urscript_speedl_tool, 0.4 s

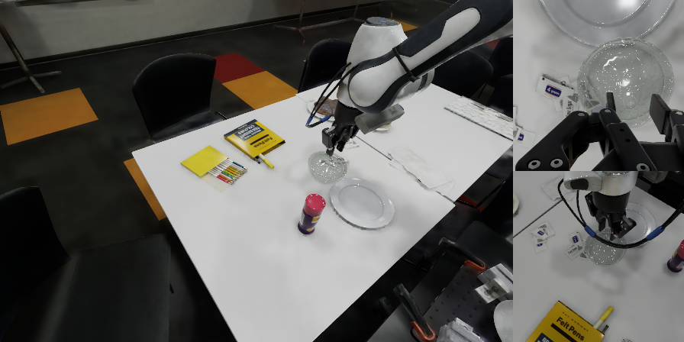R 268 495 582, 1 100 1, -85 1 -52, 40. Camera 618, 5 72 69, 100 -7 0

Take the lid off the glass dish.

speedl(in_tool([0.000, 0.000, 0.018, 0.00, 0.00, 0.00]), a=5)
rq_move(141)
